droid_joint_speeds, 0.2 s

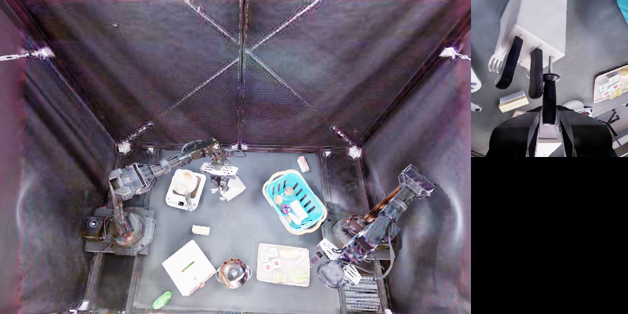R joints 42 -43 37 -2 61 2, -170 -273 271, -37 43 -82, -76 -65 -1, 62. L joints 35 19 -9 -27 87 -34, 149 70 186, -43 -15 -89, -27 -92 29, 12. Camera -232 11 1256, 44 1 -90, 3 -100 0

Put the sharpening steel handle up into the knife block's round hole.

[0.00, 0.00, 0.00, 0.00, 0.00, 0.00, 0.00, 0.01, 0.00, 0.02, -0.01, -0.02, 0.02, 1.00]
